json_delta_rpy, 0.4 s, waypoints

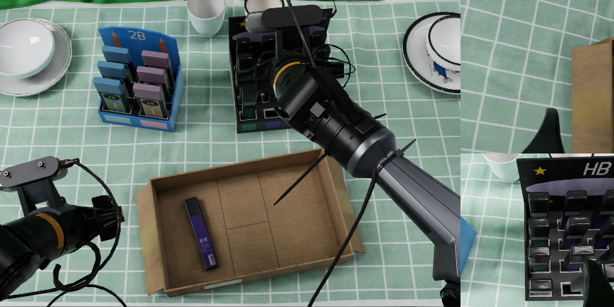R 424 -65 206, 67 7 -74, 11 -99 1, 22. L 196 201 174, 43 -13 -89, 19 -95 23, 64. Camera 4 -2 851, 39 2 -92, 1 -100 -1

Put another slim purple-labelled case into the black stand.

{"right": {"position": {"x": 2.1, "y": 1.9, "z": -19.4}, "rotation": {"roll": 0.4, "pitch": -0.3, "yaw": 0.0}, "grip": 0.00}, "left": {"position": {"x": -0.7, "y": 0.6, "z": -0.4}, "rotation": {"roll": 0.1, "pitch": 0.2, "yaw": 0.2}, "grip": 0.65}}
